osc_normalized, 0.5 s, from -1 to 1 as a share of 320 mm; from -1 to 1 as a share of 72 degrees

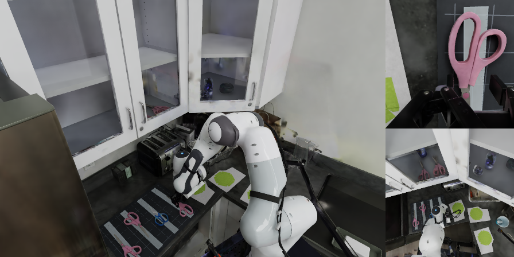R 520 66 35, -2 7 -100, -28 96 7, 52. Camera -211 460 1067, 71 -46 -54, -55 -84 0

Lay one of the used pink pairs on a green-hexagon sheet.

[0.001, 0.000, -0.010, 0.001, -0.002, -0.001, -0.10]
